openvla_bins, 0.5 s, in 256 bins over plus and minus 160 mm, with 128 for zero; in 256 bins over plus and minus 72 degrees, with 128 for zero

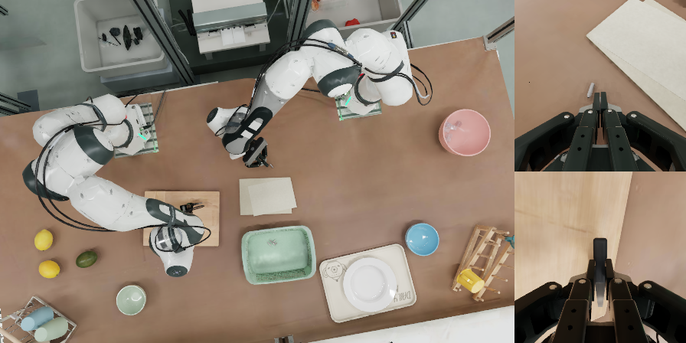R -287 149 1309, -6 -51 86, -14 -85 -51, 12. L 36 -33 1362, 58 51 64, -61 79 -7, 4. Camera 1380, 0 -8 -100

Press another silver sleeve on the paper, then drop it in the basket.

128 128 128 128 128 128 0 129 135 114 145 99 114 0
